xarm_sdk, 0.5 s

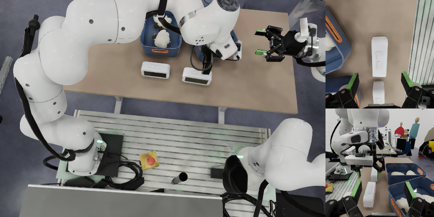R 418 -290 260, 2 100 0, 100 -2 0, 82. L 360 -111 152, 0 0 -100, -100 1 0, 81. Camera -145 28 987, 32 2 -95, 10 -99 1
right.set_servo_cartesian([417.9, -289.6, 259.6, -68.0, -89.8, -23.0])
right.set_gripper_position(850)
left.set_servo_cartesian([360.2, -111.3, 151.7, 179.9, 0.0, -90.6])
left.set_gripper_position(844)

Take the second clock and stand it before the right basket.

finish()
